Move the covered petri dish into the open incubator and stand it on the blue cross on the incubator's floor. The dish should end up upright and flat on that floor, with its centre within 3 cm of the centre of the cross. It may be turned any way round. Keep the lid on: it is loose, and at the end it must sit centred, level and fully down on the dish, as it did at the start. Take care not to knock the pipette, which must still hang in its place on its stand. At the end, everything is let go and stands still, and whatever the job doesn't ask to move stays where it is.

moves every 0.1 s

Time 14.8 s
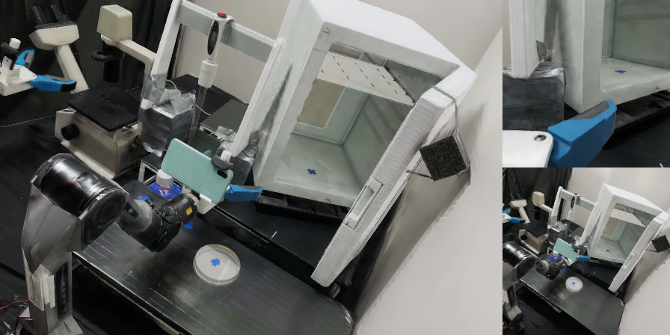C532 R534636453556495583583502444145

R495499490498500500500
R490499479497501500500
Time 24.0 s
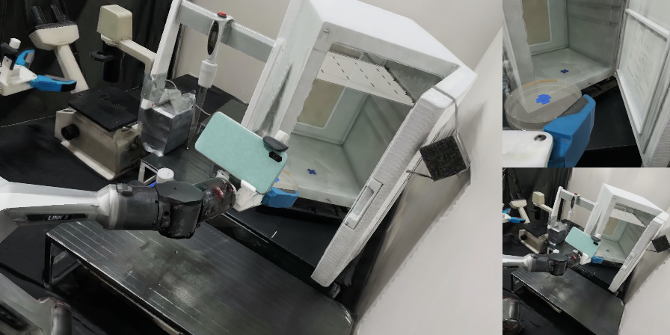C532 R548611416563518575576501435091

hold
hold
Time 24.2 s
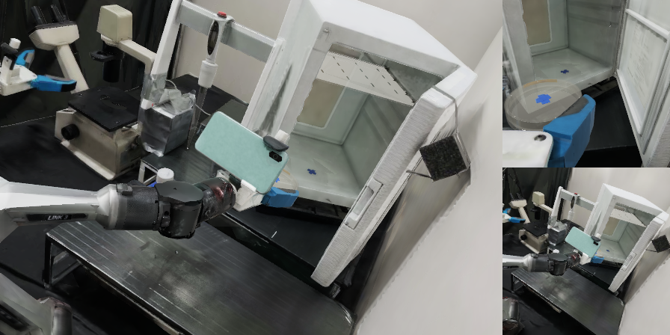C532 R548611416563518575576501435091

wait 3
R510501511500498499490
R520501522500496499490
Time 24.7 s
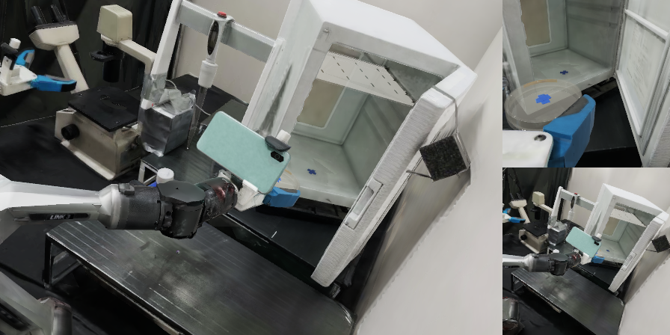C532 R550611417563518576577501436091

R519502521499497500490
R521504524499496500490
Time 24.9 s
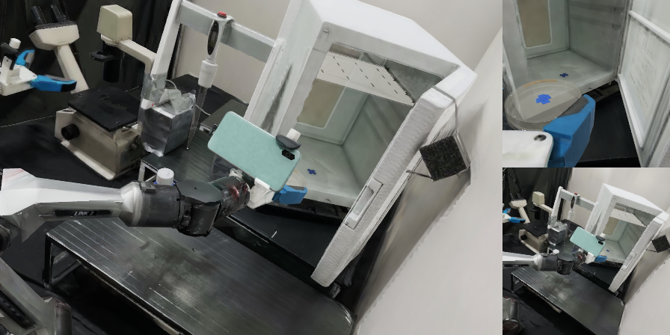C532 R553611420562518577578501437091

R525504526500496500490
R530505530500495500490
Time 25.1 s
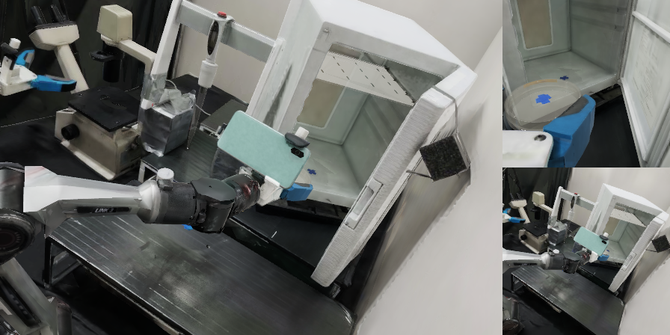C532 R556611424560518578579501439091

R531506532500495500490
R530506534500494500490
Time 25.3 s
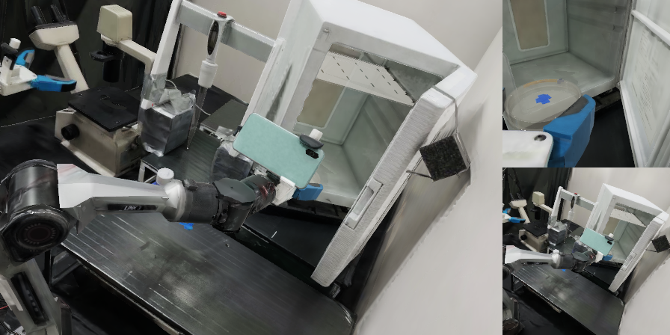C532 R562613428559519579580501440091

R528505536500494500490
R518504528500495500490
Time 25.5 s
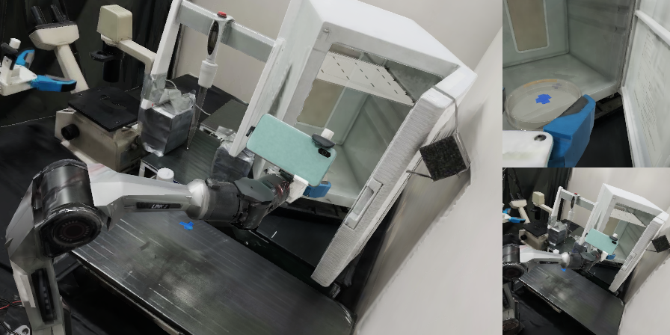C532 R569614435556519581582501443091

R516505529500495500490
R517506532500494500490
